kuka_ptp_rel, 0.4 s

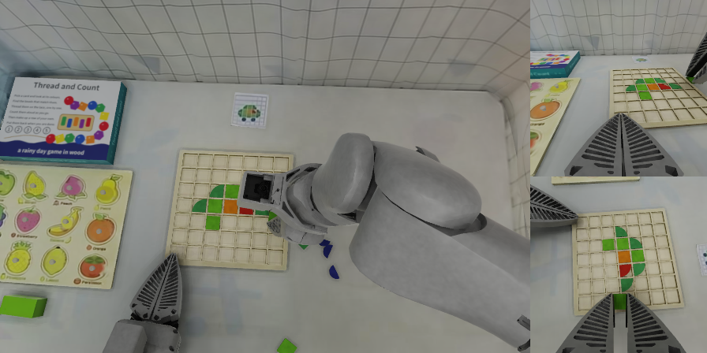R joints 12 -21 -116 -75 59 -43 41, 570 -16 49, 4 25 -97, 99 -15 0, 20. L joints 116 18 7 -136 -18 41 13, 491 167 19, 86 -12 -50, -14 -99 0, 0. Camera 480 -10 683, 24 2 -97, 0 -100 -2

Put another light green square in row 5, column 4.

R: PTP_REL {A1 -4.38, A2 11.57, A3 2.92, A4 12.10, A5 -4.64, A6 1.13, A7 5.03}
R: GRIP(17.1)
